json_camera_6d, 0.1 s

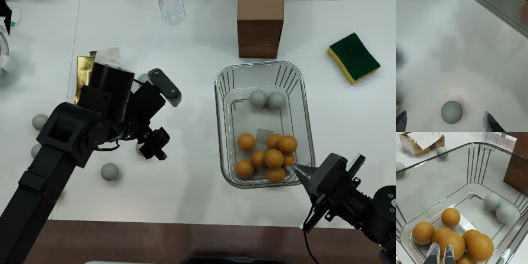R 186 70 703, -66 -49 57, 66 -74 12, 6. L -90 -19 725, 33 -5 94, 64 74 -18, 58. Camera 845, -8 -26 -96
{"right": {"position": [0.186, 0.070, 0.703], "rotation": [-0.367, -0.453, -0.812, 0.658, -0.744, 0.117], "gripper": 0.006}, "left": {"position": [-0.090, -0.019, 0.725], "rotation": [0.694, -0.666, -0.273, 0.642, 0.744, -0.183], "gripper": 0.058}}

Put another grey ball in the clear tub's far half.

{"right": {"position": [0.193, 0.080, 0.721], "rotation": [-0.391, -0.505, -0.769, 0.671, -0.728, 0.137], "gripper": 0.006}, "left": {"position": [-0.126, 0.007, 0.761], "rotation": [0.691, -0.695, -0.197, 0.656, 0.718, -0.234], "gripper": 0.058}}
